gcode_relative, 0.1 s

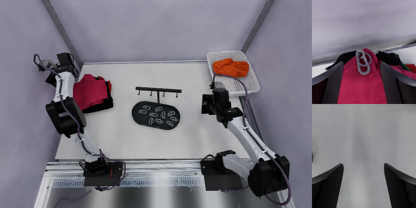R 286 -264 144, 73 -1 -69, 0 -100 1, 60. L 421 553 201, 21 81 -55, 97 -21 7, 56. Camera -177 13 955, 52 1 -86, -1 -100 -2

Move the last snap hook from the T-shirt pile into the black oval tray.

T1 G91 G1 X0.0 Y0.0 Z0.0 A0.0 B0.0 C0.0 S60.3
T2 G91 G1 X-0.2 Y0.2 Z-1.2 A0.0 B0.1 C0.1 S56.0
